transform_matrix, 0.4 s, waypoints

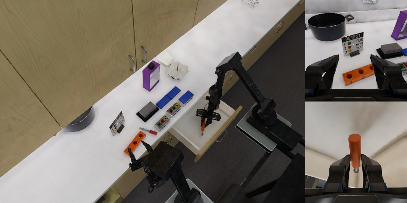R 228 -205 -85, -9 33 -94, -83 -55 -11, 19. L 347 258 199, 95 -24 -21, -25 -97 1, 65. Camera 29 487 1264, 35 -37 -86, -71 -70 1
right matrix: 0.550 -0.830 -0.091 0.228 -0.771 -0.546 0.327 -0.205 -0.321 -0.110 -0.941 -0.085; gripper: 0.019
left matrix: 0.206 -0.246 0.947 0.347 -0.041 -0.969 -0.242 0.258 0.978 0.011 -0.210 0.199; gripper: 0.065

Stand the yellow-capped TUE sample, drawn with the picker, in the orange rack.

right matrix: 0.783 -0.622 -0.017 0.244 -0.605 -0.767 0.213 -0.188 -0.146 -0.157 -0.977 -0.003; gripper: 0.007
left matrix: 0.207 -0.245 0.947 0.347 -0.042 -0.969 -0.242 0.258 0.977 0.010 -0.211 0.200
